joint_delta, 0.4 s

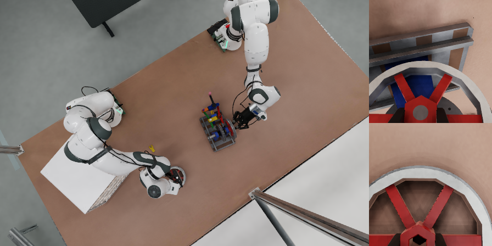R joints -16 33 26 -118 1 153 -81, 592 -389 33, 2 26 -97, 100 -9 0, 31. L joints -54 28 27 -117 -91 133 -32, 533 120 120, 8 -73 -68, 95 -16 28, 31. Camera 547 -258 1466, -16 9 -98, 56 83 -1

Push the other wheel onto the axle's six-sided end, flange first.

R487464517493514474510469 L500500500500500500500470
